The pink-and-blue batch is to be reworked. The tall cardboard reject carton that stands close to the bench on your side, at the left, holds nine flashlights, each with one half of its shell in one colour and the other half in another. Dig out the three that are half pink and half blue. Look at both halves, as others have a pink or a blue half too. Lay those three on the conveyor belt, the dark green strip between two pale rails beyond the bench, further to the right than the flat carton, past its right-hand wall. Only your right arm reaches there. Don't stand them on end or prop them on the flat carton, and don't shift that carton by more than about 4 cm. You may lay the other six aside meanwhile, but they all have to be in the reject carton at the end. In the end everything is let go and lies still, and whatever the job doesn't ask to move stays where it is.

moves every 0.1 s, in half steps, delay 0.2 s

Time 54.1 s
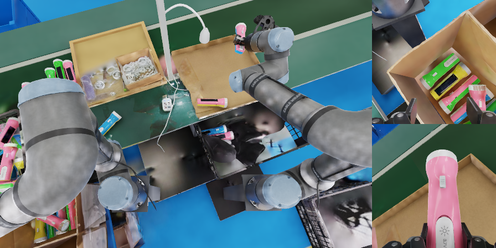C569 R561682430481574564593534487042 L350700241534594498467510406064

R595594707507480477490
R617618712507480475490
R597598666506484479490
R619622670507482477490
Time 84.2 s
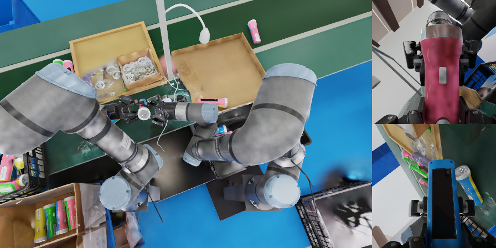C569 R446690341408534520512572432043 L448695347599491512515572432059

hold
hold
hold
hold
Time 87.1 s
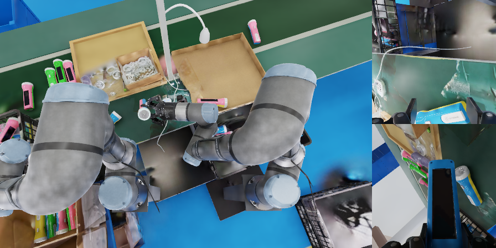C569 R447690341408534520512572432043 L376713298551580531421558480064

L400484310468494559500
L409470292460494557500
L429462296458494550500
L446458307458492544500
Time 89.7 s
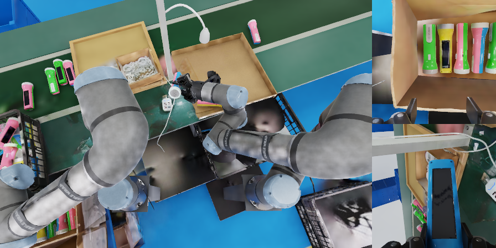C569 R489683369431553548534583456043 L355706249506600503406506466064

R745500530525508436490
R770506517523508430490
R715506507517506442490
R714510494513504441490
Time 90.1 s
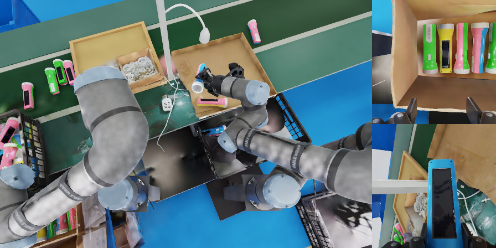C569 R517682375448562558552577464043 L355706249506600503406506466064

R703514483510502445490
R695516474508502446490
R673516472504500451490
R633514474502500463490
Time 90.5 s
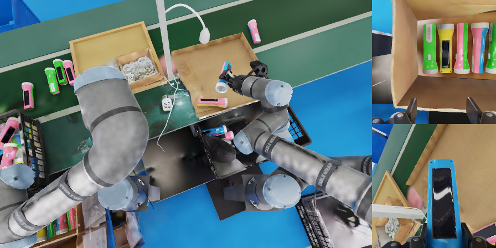C569 R543683374465569563569564467043 L355706249506600503406507466064

R589510480501500475490
R551508488500500485490
R527506493500500492490
R514504496
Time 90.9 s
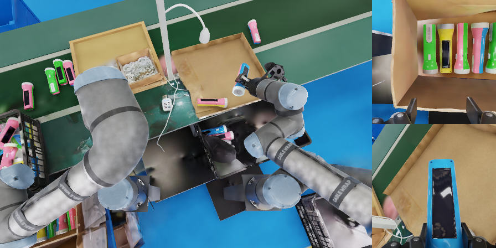C569 R558684372475573564578554468043 L355706249506600503406507466064

R507504498
R505504497
R502504499
R502502499
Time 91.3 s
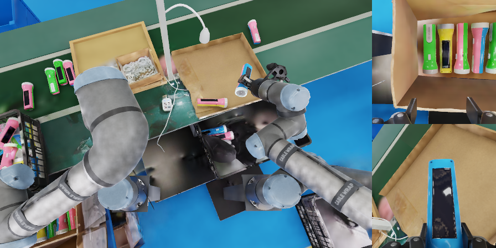C569 R560684371476573564579553468043 L355706249506600503406507466064

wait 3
R501500504
R497494518499498498490
R493486540499498496490
R487474567498494491490
R484466597500492487490
R481460630500490485490
R482458661499488481490
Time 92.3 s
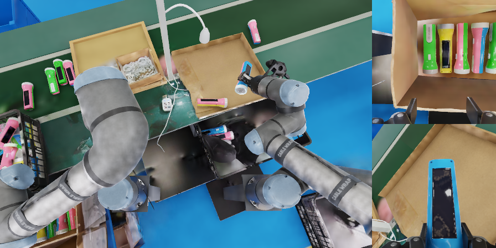C569 R559682376477574563580551469043 L355706249506600503406507466064

R488460690500486479490
R496468718500482477490
R508480742499480475490
R523498761499478475490
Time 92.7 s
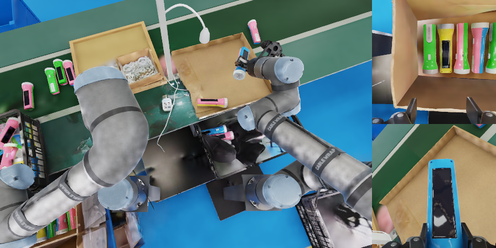C569 R557677396480576562586544474043 L355706249506600503406507466064

R523504705500484479490
R539522716500484479490
R557538725500482479490
R581560749499480477490
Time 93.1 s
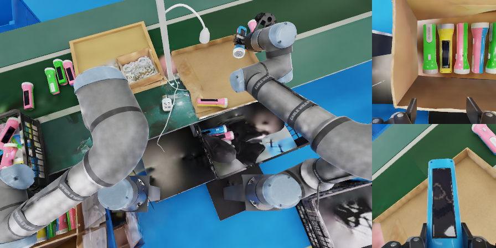C569 R559676424483578561592535481043 L355706249506600503406507466064

R571554698499484481490
R590572704497482480490
R609592705497480480490
R633614714498478479490
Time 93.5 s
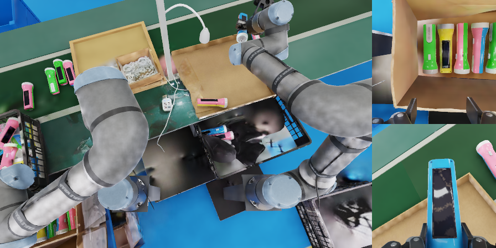C569 R567682451485579559595527487043 L355706249506600503406507466064

R611596668499482483490
R627612663499482483490
R641624652499482483490
R660642649499482483490
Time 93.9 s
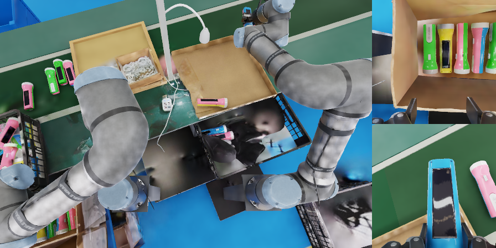C569 R581693474487581557598519495043 L355706249506600503406507466064

R629616613498486487490
R635622602500486487490
R637624588500486487490
R641630579500484487490
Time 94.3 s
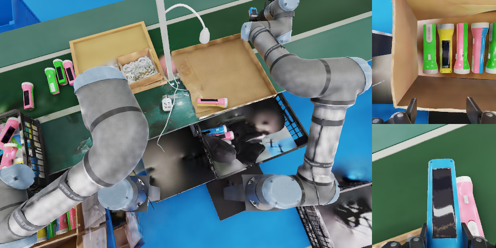C569 R598708490489582556599513502043 L355706249506600503406507466064

R638630568500486487490
R626620554499486489490
R605600539498490491490
R578576525500492494490
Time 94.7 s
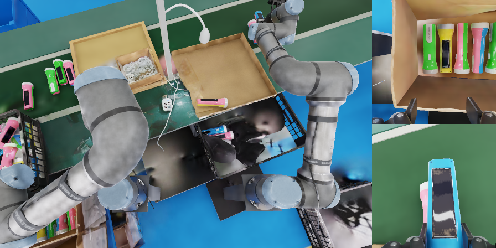C569 R615723500490583555599507508043 L355706249506600503406507466064

R550550515499494496490
R527530508
R513518504
R506510502
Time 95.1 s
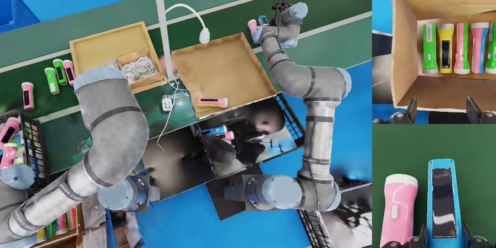C569 R624731503490583555599505511043 L355706249506600503406507466064

R502506501
R500504500
hold
hold
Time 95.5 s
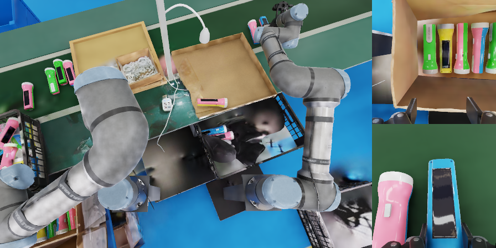C569 R624732503490583555599504512043 L355706249506600503406507466064

R500504500
R500506500
R500508500
R500508500
R500508500
R500508500
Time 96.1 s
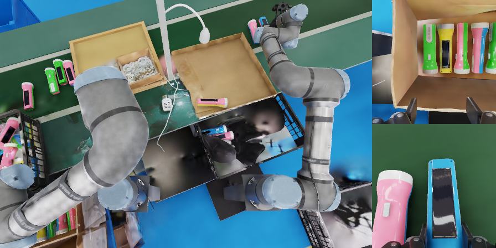C569 R624733503490583555599504512043 L355706249506600503406507466064

R500510500
R500510500
R500510500
R500510500
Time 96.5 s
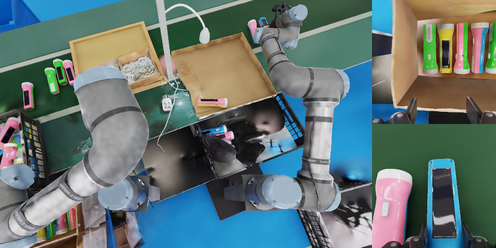C569 R624734503490583555599504512043 L355706249506600503406507466064

R500508500
R500508500
R500508500
R500508500
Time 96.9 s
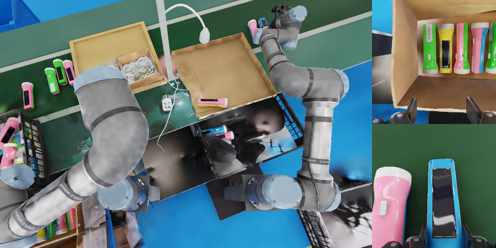C569 R624735503490583555599504512043 L355706249506600503406507466064

R500508500
R500506500
R500506500
R501504498
